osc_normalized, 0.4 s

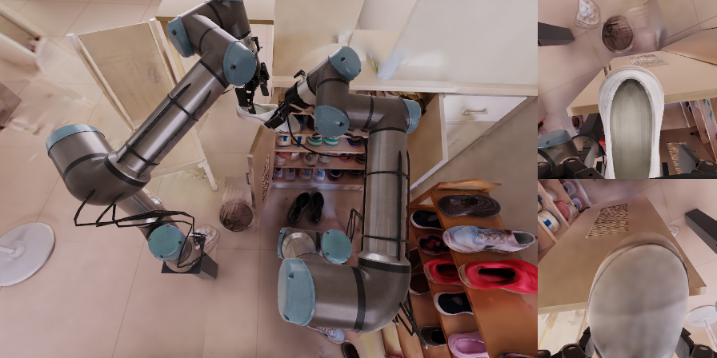R 360 -61 280, 24 52 -82, -91 42 1, 79. L 382 -19 313, -13 -27 -96, 91 -42 0, 88. Camera -199 -47 860, 48 -1 -87, 2 -100 2

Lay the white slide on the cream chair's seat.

[0.000, 0.000, 0.000, 0.000, 0.000, 0.000, 0.12, -0.008, -0.011, -0.049, 0.000, 0.000, 0.000, -1.00]
